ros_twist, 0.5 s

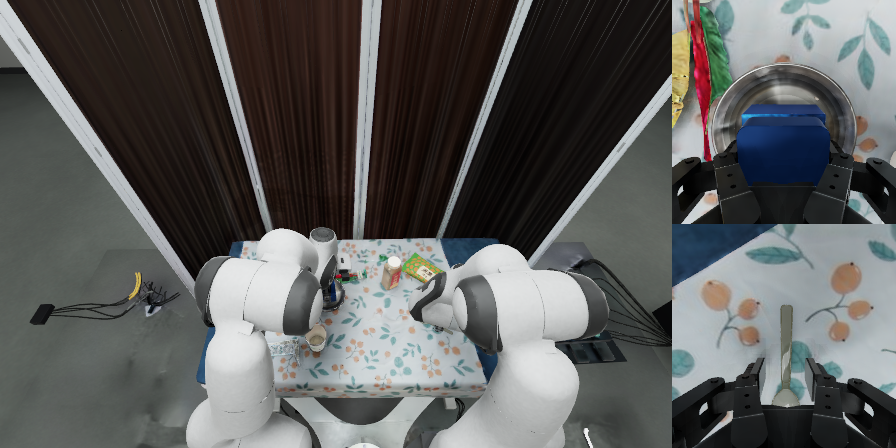R 391 -277 34, 0 0 -100, -90 44 -1, 36. L 493 123 68, 0 1 -100, -99 -12 0, 59. Camera -100 64 1124, 66 2 -75, 2 -100 -1

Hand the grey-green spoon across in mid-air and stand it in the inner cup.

right_twist: {linear: {x: 0.000, y: -0.001, z: -0.026}, angular: {x: 0.00, y: 0.00, z: 0.00}}
right_gripper: {position: 0.036}
left_twist: {linear: {x: 0.000, y: 0.000, z: 0.000}, angular: {x: 0.00, y: 0.00, z: 0.00}}
left_gripper: {position: 0.020}
